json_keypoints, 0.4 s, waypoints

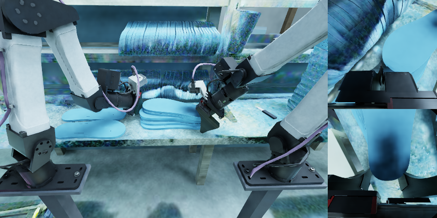R 223 -160 18, 22 58 -79, 94 -35 0, 80. L 313 73 19, 57 -71 -41, -79 -61 -2, 0. Camera -261 11 407, 83 -3 -56, -3 -100 1
{"right": {"points": [196.8, -229.1, 112.2, 175.6, -142.2, 17.8, 269.7, -176.9, 18.0]}, "left": {"points": [244.6, 159.2, 67.5, 304.9, 67.3, 18.4, 320.7, 79.5, 18.9]}}

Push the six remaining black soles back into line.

{"right": {"points": [199.5, -223.4, 111.6, 181.2, -139.5, 15.3, 270.3, -171.9, 16.8]}, "left": {"points": [217.1, 160.3, 65.2, 271.8, 65.7, 14.7, 288.1, 77.4, 14.4]}}
